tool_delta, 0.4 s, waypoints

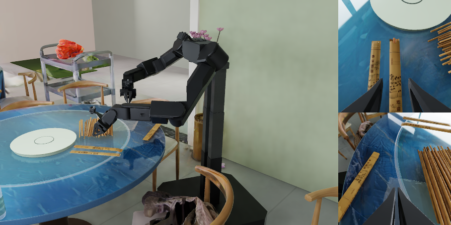R -253 645 1934, 9 60 -79, -99 0 -12, 4. L -380 683 1562, -65 75 12, 19 0 98, 39. Base. Camera 813, 0 34 94, 100 0 0

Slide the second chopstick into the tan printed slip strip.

done
